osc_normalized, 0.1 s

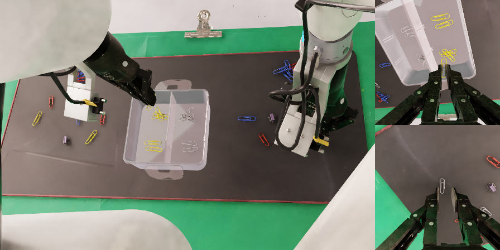R 380 -262 42, 0 1 -100, 45 89 1, 19. L 430 23 78, 0 -24 -97, 33 92 -22, 7. Camera 4 -205 865, 42 18 -89, 5 -98 -17

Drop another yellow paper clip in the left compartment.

[0.000, -0.002, -0.002, -0.004, 0.000, 0.005, 0.61, 0.000, 0.000, -0.008, 0.000, 0.000, 0.000, 1.00]
